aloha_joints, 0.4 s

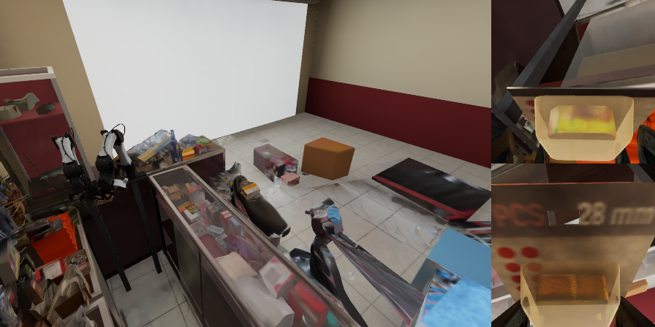R joints -2 84 52 -59 -31 109, 231 -69 257, 0 52 -85, -93 31 19, 57. L joints -27 106 81 -75 19 -98, 239 -34 263, -31 -20 -93, 92 -33 -23, 84. Camera 1678 -72 1142, -68 53 -50, 62 79 0
[-0.476, 1.854, 1.411, -1.318, 0.324, -1.707, 0.86, -0.029, 1.462, 0.912, -1.033, -0.545, 1.909, 0.58]

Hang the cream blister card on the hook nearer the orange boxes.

[-0.441, 1.864, 1.517, -1.403, 0.287, -1.654, 0.86, -0.051, 1.461, 0.901, -1.034, -0.590, 1.891, 0.17]
